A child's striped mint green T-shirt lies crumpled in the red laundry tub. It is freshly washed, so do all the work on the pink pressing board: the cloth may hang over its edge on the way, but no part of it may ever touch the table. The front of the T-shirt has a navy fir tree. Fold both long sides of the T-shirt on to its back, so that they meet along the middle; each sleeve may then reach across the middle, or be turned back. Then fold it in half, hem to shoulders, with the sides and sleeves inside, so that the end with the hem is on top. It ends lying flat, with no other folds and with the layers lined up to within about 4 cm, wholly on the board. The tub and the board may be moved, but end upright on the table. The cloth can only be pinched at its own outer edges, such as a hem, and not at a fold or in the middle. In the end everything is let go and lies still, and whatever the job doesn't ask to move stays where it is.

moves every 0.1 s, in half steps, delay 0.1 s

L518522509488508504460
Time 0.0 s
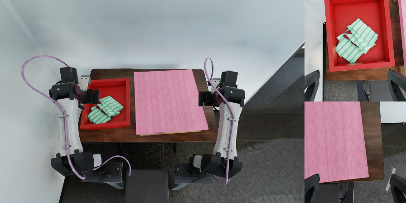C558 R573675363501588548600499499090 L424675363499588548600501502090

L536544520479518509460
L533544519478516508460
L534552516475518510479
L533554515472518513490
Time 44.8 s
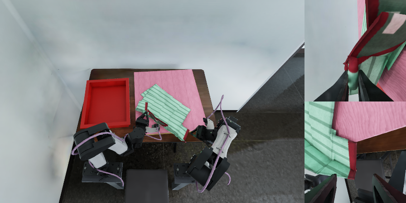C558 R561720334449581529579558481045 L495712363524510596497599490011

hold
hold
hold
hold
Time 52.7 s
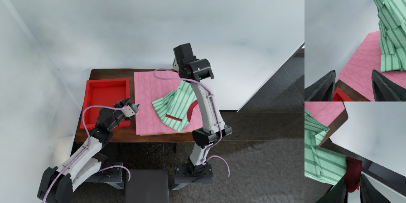C558 R555643387545558568517420557014 L480683366564508577560557444048

R512420534521482468490 L502458499497514477500
R514412537522480464490 L502456499497516477500
R515416529523484471490 L498456501499512480500
R520402528530484473490 L498454501499512480500
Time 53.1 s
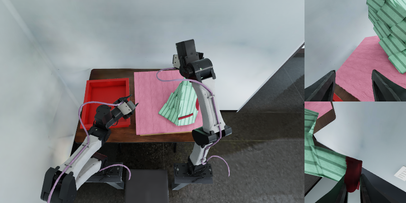C558 R555635393544548576498416555014 L479681367567506574563548438048

R521388527537480476490 L499454498498514481500
R521394519536482481490 L497458500500512484500
R518390522540480483490 L497458500502512486500
R511388530543476483490 L500460497500512487500
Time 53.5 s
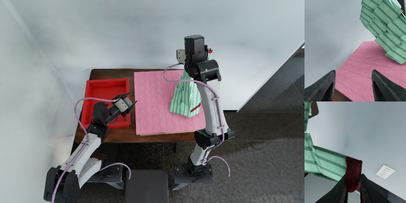C558 R559625396541535584484412545014 L479678368571504570563541434048

R508402529538478487490 L499462498501510489500
R508396529541476487490 L499460498501510489500
R506394526541474487490 L497466500500510490500
R505394522541476487490 L498466501500510490500
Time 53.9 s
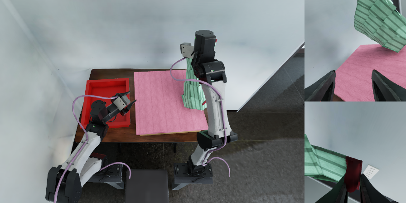C558 R561616402534522591474409532014 L478676368574502568563535431048

R499410511537480491490 L499468498501508492500
R495414507535482492490 L500470497502506493500
R498418504532484495490 L499470498505506493500
R503422503532486495490 L497470500503504495500
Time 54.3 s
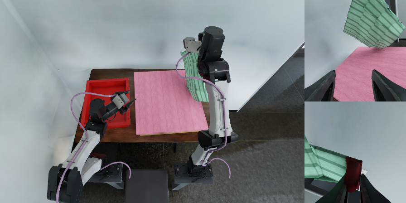C558 R562609405528513595468408522014 L478674369576502566562531428048

R504426502530488496490 L496472501503504495500
R498434504527490496490 L497472500505504496500
R498438504526490497490 L497476500505504496500
R498438504526492497490 L497476500505504496500
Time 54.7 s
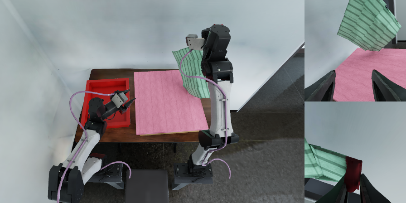C558 R563604405523507597465407515014 L477673369576501565561529427048

R502442506525492496490 L497476500505502496500
R501446507523492497490 L497474500505502496500
R499454506522494498490 L499474498507502497500
R498456504520496499490 L497474500507502497500
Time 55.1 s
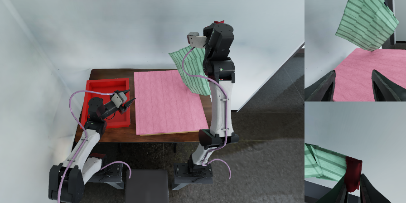C558 R564601406520503598463408510014 L477673369577501564561528426048

R498460501517498499490 L500480500506500498500
R500464500516498500490 L500486500
R500466500516498500490 L500494500
R502468499514500502490
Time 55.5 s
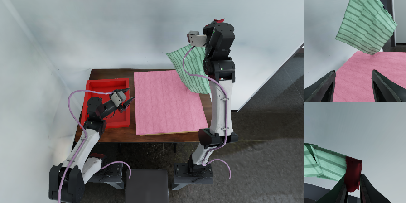C558 R563600406519501598463407508014 L477670369577498564561529426048

R502470499514500502490
R502476499511500501490
R502482499508500501490
R500490500
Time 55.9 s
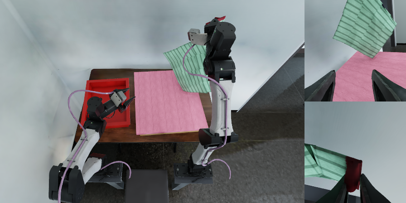C558 R564597406519496598463407503014 L477670369577498564561529426048

hold
hold
hold
hold
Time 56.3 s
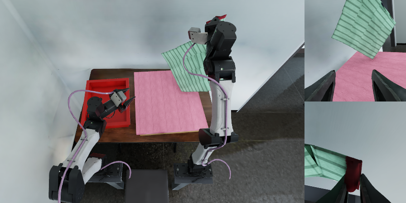C558 R564596406519495598463407502014 L477670369577498564561529426048

hold
hold
hold
hold
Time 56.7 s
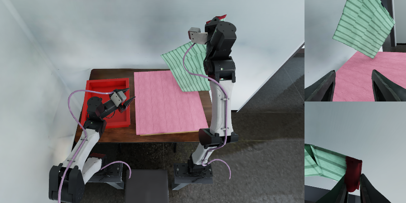C558 R564596406519495598463407502014 L477670369577498564561529426048

hold
hold
hold
hold
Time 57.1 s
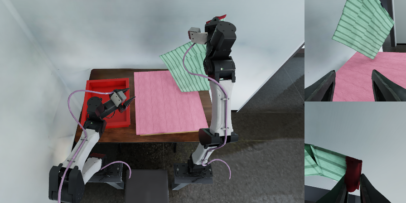C558 R564596406519495598463407502014 L477670369577498564561529427048

hold
hold
hold
hold
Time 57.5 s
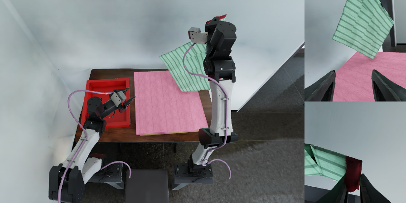C558 R564596406519495598463407502014 L477670369577498564561529427048

hold
hold
hold
hold
hold
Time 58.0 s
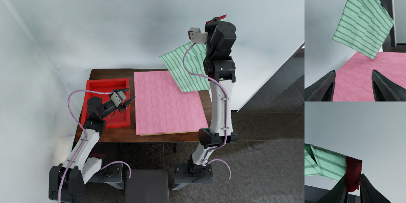C558 R564596406519495598463407502014 L477670369577498564561529427048

hold
hold
hold
hold
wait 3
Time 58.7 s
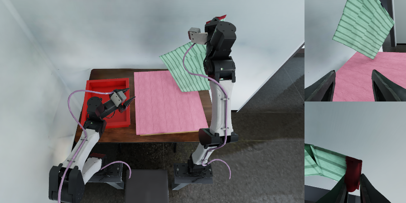C558 R564596406519495598463407503014 L477670369577498564561529427048

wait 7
L511496527502504506500
L525494554506506511500
L533488573510510515500
L540488578512512518500
L540482576517512517500
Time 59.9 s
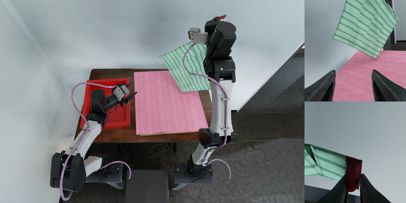C558 R564596406519495598463407503014 L480671380578503562558532425048

L542478571518512519500
L542488571515514519500
L543494573513514520500
L544498570511514520500
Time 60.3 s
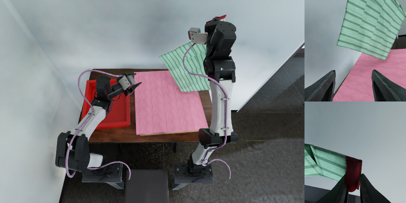C558 R564596406519495598463407503014 L486666393580505559552543426048

L545500572509516521500
L545502572509516521500
L545506572508516519500
L545512569506516521500
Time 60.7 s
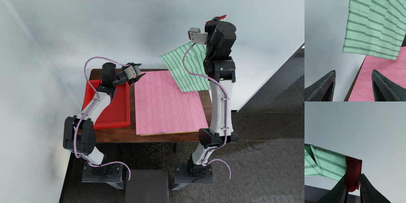C558 R564596406519495598463407503014 L491663406583508556544552427048

L545514569503516520500
L544514565503516520500
L534520542501514514500
L529526533498512514500
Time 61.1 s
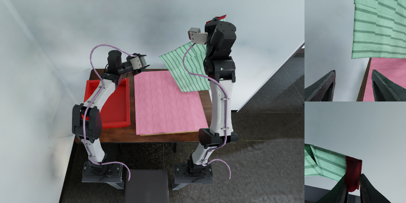C558 R564596406519495598463407503013 L497661418584512552536560428048

L528526529497512513500
L529520533499512511500
L527522527499510508500
L525526521496510508500
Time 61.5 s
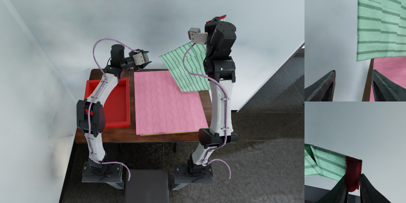C558 R564596406519495598463407503013 L499660423585516551531563429048

L524526517495510507500
L521522517497510505500
L521524514497510505500
L521524514497510505500
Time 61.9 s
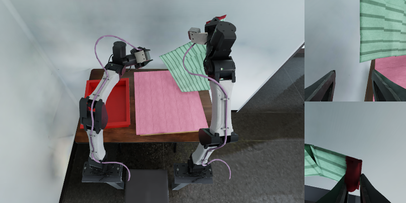C558 R564596406519495598463407503013 L500660426585518550529564428048

L521524514497508505500
L519524508495508504500
L515526503497508503500
L514526502496508501500
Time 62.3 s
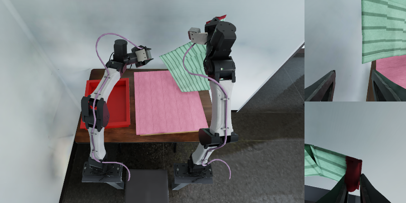C558 R564596406519495598463407503013 L501660428585519549527564428048

L514524502496506501500
L514524502496506501500
L513524503496506501500
L511522501496506501500
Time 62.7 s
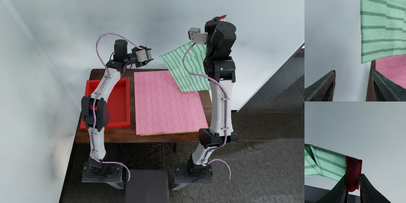C558 R564596406519495598463407503013 L502662428586519548526564428048

L507512499
L503500497
L503492497
L502492499
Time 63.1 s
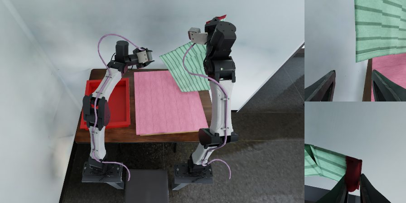C558 R564596406519495598463407503013 L503664428586521546524563426048

hold
hold
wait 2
L522506505
L542510510
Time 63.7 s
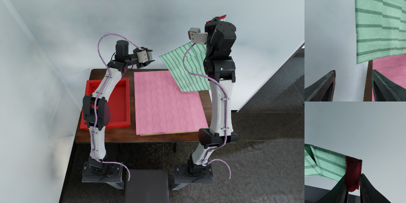C558 R564596407519495598463407503013 L503663428587520546524563426048

L546514512
L542518517
L528516521500494500500
L520508525500492500500
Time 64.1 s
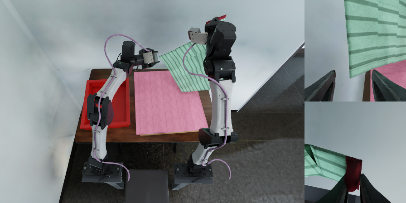C558 R564596407519495598463407503013 L512665428588521543521563426048

L515506522499492498500
L513504520499492498500
L512506518499492498500
L512506518499494498500
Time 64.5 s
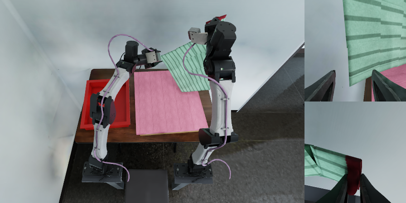C558 R564596407519495598463407503013 L515666430588520544522564426048

L512508518499494498500
L512506518499494498500
L508506517499494498500
L503504513497494500500
